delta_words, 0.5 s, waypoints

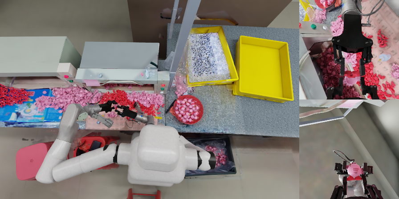R -209 1033 276, -86 -43 26, -51 69 -51, 31. L -239 1030 299, 57 74 36, -46 65 -61, 37. Camera 1277, 0 95 32, 100 -1 0

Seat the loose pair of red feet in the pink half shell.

R down 2 away 2 tipaway 0 close 13 L down 1 near 1 tipaway 0 open 21
